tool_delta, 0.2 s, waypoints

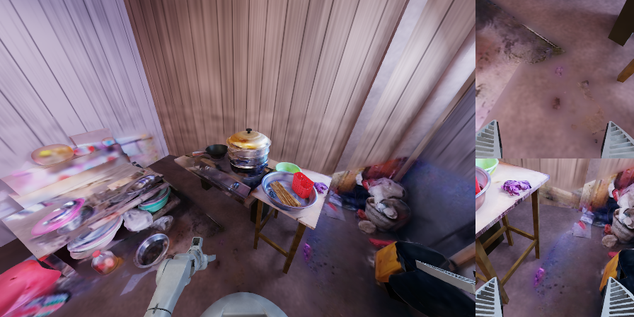R 619 485 175, 20 68 71, 97 -6 -22, 119. L -200 859 376, 0 88 48, 100 0 0, 119. Base. Camera 674, 0 50 87, 100 1 0

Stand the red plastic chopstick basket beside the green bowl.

R500500500500500500499 L500500500500500500501 B510502507
